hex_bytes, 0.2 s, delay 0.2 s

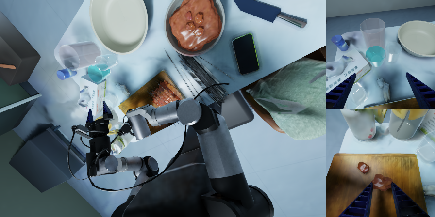R -405 701 -481, -51 71 -48, -69 0 73, 39. L -522 548 -355, -44 56 70, 85 2 52, 103. Camera 787, -28 84 -47, 95 32 0

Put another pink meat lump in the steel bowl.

75A89B6EF7AA7E185AFFF800800800800800800000
